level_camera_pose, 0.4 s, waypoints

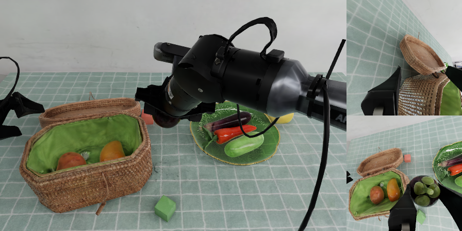R -7 322 366, -22 80 56, 97 24 3, 59. L -348 394 411, 39 64 66, 77 -62 14, 93. Camera 517, 1 68 74, 100 -1 0
R498580341478580556597524503059 L413598353539564566577438514093

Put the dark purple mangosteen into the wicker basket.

R479579339463577552593528525049 L412606357557545569560420502094
